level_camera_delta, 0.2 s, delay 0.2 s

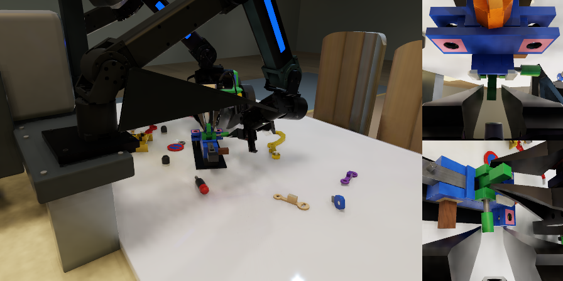R 52 301 816, -58 58 57, -7 -73 68, 24. L -7 287 808, 8 62 -78, 99 0 11, 23. Camera 383, 0 37 93, 100 0 0

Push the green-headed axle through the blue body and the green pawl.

R512505498498500498501 L499498498498500500501
